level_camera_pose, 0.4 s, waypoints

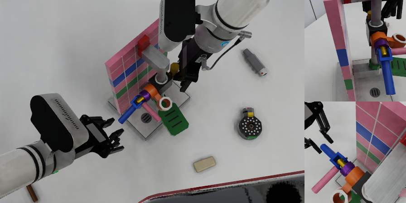R 54 663 318, -30 95 0, 4 1 100, 17. L -79 702 210, 52 70 48, 65 4 -76, 22. Camera 831, 0 93 36, 100 0 0
R514666329470595500504501600017 L480676303552570548565504424022

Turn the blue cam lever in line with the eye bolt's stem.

R513664330469595501504501600000 L480675302553570549565504424023
